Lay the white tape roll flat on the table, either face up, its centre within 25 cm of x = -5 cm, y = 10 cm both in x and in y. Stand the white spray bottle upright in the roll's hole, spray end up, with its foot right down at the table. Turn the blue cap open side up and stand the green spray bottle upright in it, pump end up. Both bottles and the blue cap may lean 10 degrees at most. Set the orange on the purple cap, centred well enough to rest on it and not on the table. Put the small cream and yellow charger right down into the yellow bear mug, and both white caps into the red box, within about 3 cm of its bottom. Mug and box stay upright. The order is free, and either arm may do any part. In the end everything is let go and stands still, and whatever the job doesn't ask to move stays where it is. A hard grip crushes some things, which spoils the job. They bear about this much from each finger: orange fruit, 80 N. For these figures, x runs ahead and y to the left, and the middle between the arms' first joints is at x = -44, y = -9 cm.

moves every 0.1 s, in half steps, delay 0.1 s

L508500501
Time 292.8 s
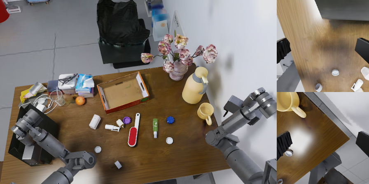C560 R627781362500600497578498437096e593768333 L361794321500600492496508600096e410776307

L516500501
L532500504
L546500505e563478487
L552496524504512502500e571472483
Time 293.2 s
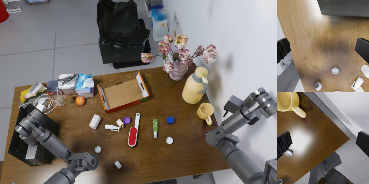C560 R627781362500600497578498437096e593768333 L366794322499600492495508600096e415775305

L559490543506522502500
L552488558510534505500
L546488576514544507500
L545492574513548509493
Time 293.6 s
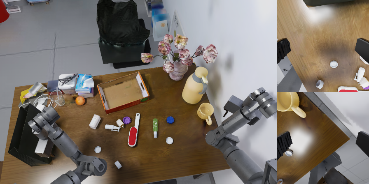C560 R627781362500600497578498437096e593768333 L377792333495600499516502599096e427771301

L545494570513554509493e502516476
L546502556513552509493e488532469
L543510545515552509494
L548520532515554509493
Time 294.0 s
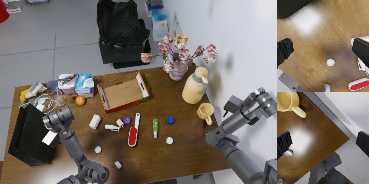C560 R627781362500600497578498437096e593768333 L388792349490598515558493581086e429775293

L551526520513552509494
L556534506513552509493e471556430
L556540498515552509494e454566416
L552550482513550511495
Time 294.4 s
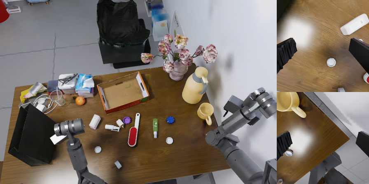C560 R627781362500600497578498437096e593768333 L399797352492595529583490554077e427783280

L558558470513552511500
L561564459513552509500e443554377
L562570447511550509500e417554373
L557576440511548511500
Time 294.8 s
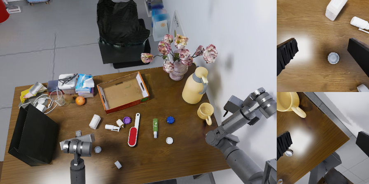C560 R627781362500600497578498437096e593768333 L414811345501590544599493512074e416795252

L553576438509544509500
L542578449506534506500e409520407
L535574467506526506500e404518439
L519562487504516504500
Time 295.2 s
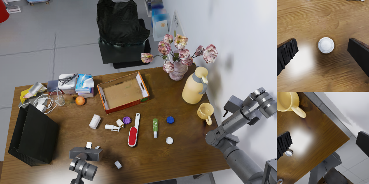C560 R627781362500600497578498437096e593768333 L423825336508587549599498486074e402799233

L508552503500506502500
L502534506
L500520506e473506508
L500510504e477506510
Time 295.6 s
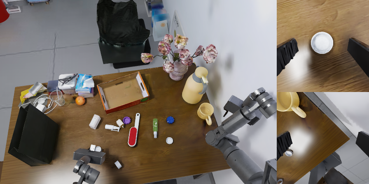C560 R627781362500600497578498437096e593768333 L425835336510587549598500481074e394800229

hold
hold
hold
L500506502
L500512504
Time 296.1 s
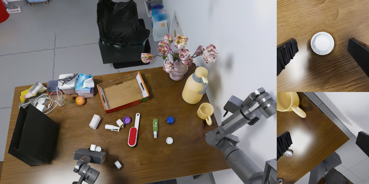C560 R627781362500600497578498437096e593768333 L425835337509587549598500481073e392801230

L500518506
L501522508
L501520508
L499516508e481504509
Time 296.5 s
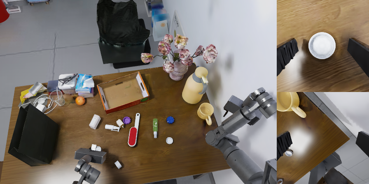C560 R627781362500600497578498437096e593768333 L425839338510587549598500481073e391801231

L500512506e481504509
L500508504
L500504502500500500460
L500500500500500500460
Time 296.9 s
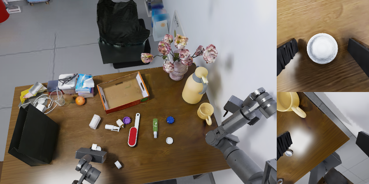C560 R627781362500600497578498437096e593768333 L425841339510587549598500481061e389802232

L500500500500500500485
L500500500500500500493
L500500500500500500493
L500500500500500500493
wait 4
L500494500
L500486500
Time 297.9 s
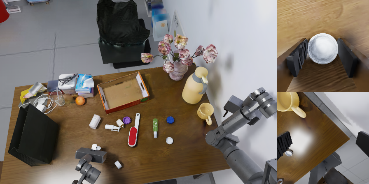C560 R627781362500600497578498437096e593768333 L425841339509587549598500481041e389802233

L502472506
L503460512
L513452535502504498490
L520448556504508498490
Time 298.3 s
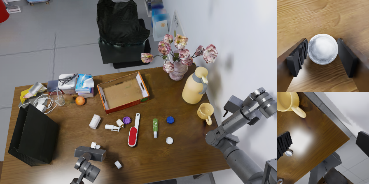C560 R627781362500600497578498437096e593768333 L426835342510587549598500481041e391802237

L524452578504510498490
L529456594502512498490
L532458605504514498490
L532460607504514498490
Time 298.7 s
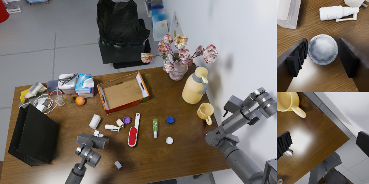C560 R627781362500600497578498437096e593768333 L433824362516585549596499471041e396800260

L530468605504512500504
L532472607504514500500
L534476607504514500490
L532480607504512498490
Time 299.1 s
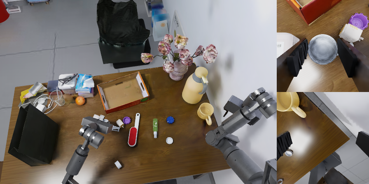C560 R627781362500600497578498437096e593768333 L439819382521584549593499462041e398795279

L532488607502514498504
L532488607504514500500
L532496609504514500490
L532500607502514498490
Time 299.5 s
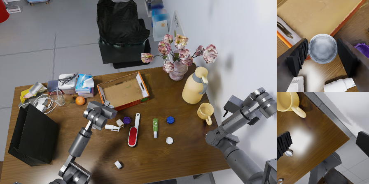C560 R627781362500600497578498437096e593768333 L448817408528583549587499451041e400783300

L527498594502512498504
L522504580502510500500
L516500555502506500490
L510502533502504500490
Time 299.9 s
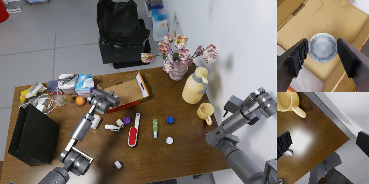C560 R627781362500600497578498437096e593768333 L453818424532582548584499445041e402772313

L505500514502504500504
hold
L500500500500500500490
hold
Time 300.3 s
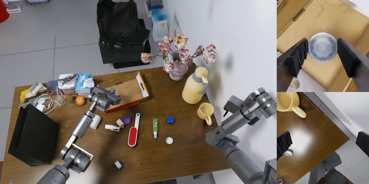C560 R627781362500600497578498437096e593768333 L454818427533581548583500444041e403769315

L502508502500500500504
L502516504
L504532504500500502490
L506546506
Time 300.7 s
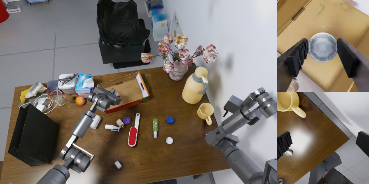C560 R627781362500600497578498437096e593768333 L454821428533582548583500444041e403769316

L508554507498500500504
L507558509
L507550509500500502490
L506544506
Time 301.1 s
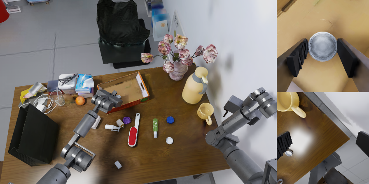C560 R627781362500600497578498437096e593768333 L456833430532582547583500444041e405767317

L504532504500502500504
L504520502
L504512502500500500490
L502506502
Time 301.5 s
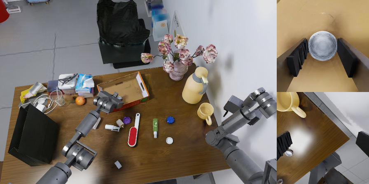C560 R627781362500600497578498437096e593768333 L456839431532582547582500443041e407764318

L502502500500500500518
L502500500500500500518
L500500500500500500506
hold
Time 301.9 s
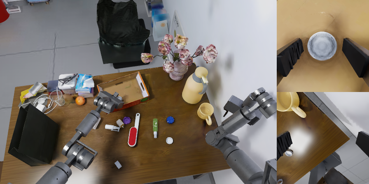C560 R627781362500600497578498437096e593768333 L457840431532582547582500443058e407763319

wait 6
L500492500
L500484500
L500468500
L500456500
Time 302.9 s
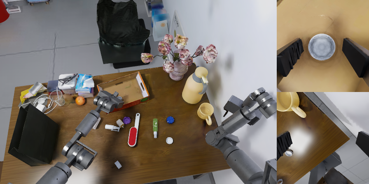C560 R627781362500600497578498437096e593768333 L457835430532582547582500443058e407764318

L502444500
L502436498
L517440483500504498500
L530450470500508498500
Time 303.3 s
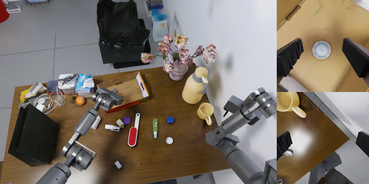C560 R627781362500600497578498437096e593768333 L458824429533582547582500443058e406766317

L550466450502512496500
L567474431504516496500
L576486420504518496500
L583488416502518494500
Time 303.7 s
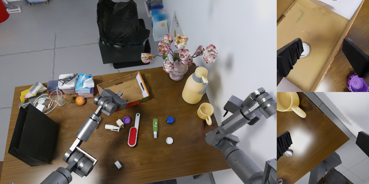C560 R627781362500600497578498437096e593768333 L469817417539580545576499435058e408772311

L583492414502518494506
L583496416504520494506
L581504416502520496505
L581506414502518496500e507522464
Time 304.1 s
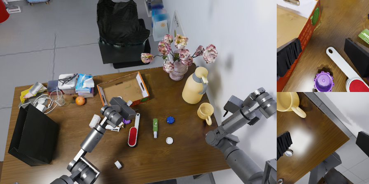C560 R627781362500600497578498437096e593768333 L487815399549577541566498425065e413778300

L581508414504520494500e503522464
L577512416504520496500
L581514414502518496500
L581516414502518496500
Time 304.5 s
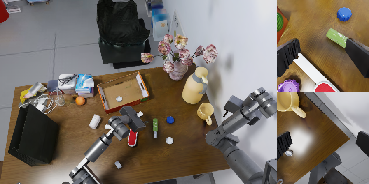C560 R627781362500600497578498437096e593768333 L505817381557575535554498416067e415783292

L579520416502520496505e502510476
L581524416502520494505e497508482
L574530419504518496500
L574532419502518496500
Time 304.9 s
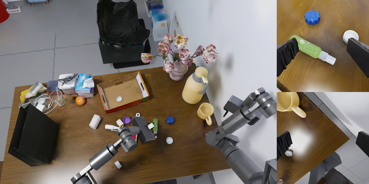C560 R627781362500600497578498437096e593768333 L522821363564571528541499409071e418784286

L569536439502514496500
L561540459502510498500e510490507
L546540477500506500500e504486522
L530540498
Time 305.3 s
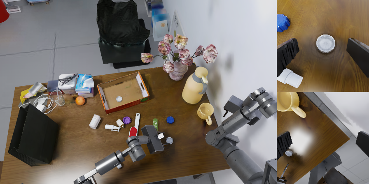C560 R627781362500600497578498437096e593768333 L536830351568569523533499405071e422784283

L522528502
L514516501
L506508500e495494516
Le489498515
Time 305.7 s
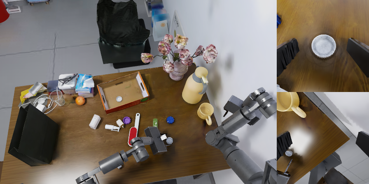C560 R627781362500600497578498437096e593768333 L541835351568570523532499405071e424781284

hold
hold
hold
L504504500
L508510503500502500500
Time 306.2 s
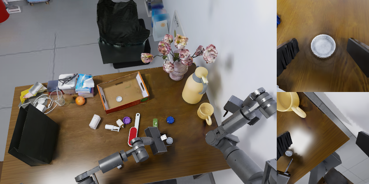C560 R627781362500600497578498437096e593768333 L541836351568570523532499405071e424780286

L512516503
L514518503e503488518
L512516503e500488520
L508516507
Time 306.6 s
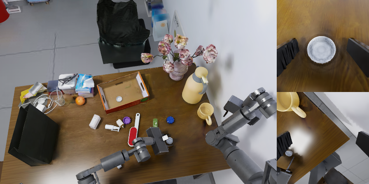C560 R627781362500600497578498437096e593768333 L543839352568570522531499405071e425778288

L508510503
L506506500
L502504500502500498464e495496512
L500500500502500498464e491498511
